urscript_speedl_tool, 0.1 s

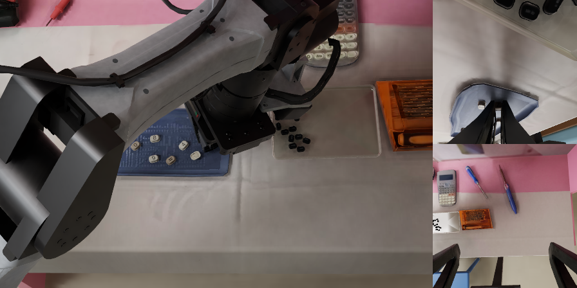R 360 532 281, 0 87 48, 100 2 -2, 98. L -31 819 298, -27 95 -14, 44 0 -90, 10. Camera 835, -3 94 34, 100 3 0

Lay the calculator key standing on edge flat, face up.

speedl(in_tool([0.000, 0.000, 0.000, 0.00, 0.00, 0.00]), a=5) # right
rq_move(0) # right
speedl(in_tool([-0.019, -0.010, -0.072, 0.04, 0.23, -0.01]), a=5) # left
rq_move(246) # left
